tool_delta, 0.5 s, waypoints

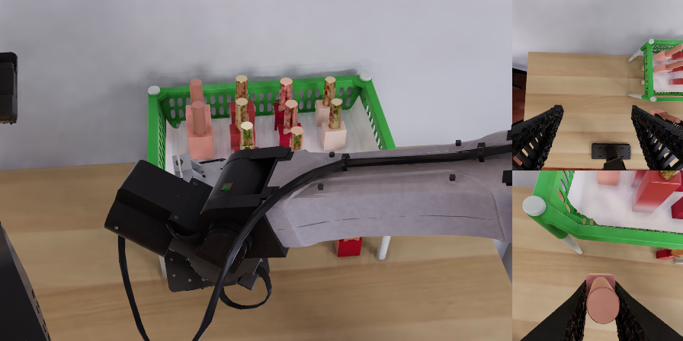R -50 616 471, -10 81 58, 98 -2 20, 32. L -291 443 512, -4 88 48, 99 -1 10, 94. Camera 742, 0 71 70, 100 0 0

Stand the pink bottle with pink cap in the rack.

R553506467489500498494 L499502499498500500501
